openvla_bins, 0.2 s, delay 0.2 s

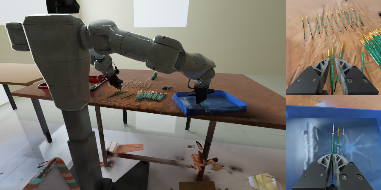R 349 51 864, 18 69 70, 98 -13 -12, 4. L -182 -48 1051, 26 59 76, 88 19 -44, 14. Camera 416, 0 -91 -40

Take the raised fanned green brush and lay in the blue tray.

128 128 128 129 128 128 0 128 128 128 128 128 128 44
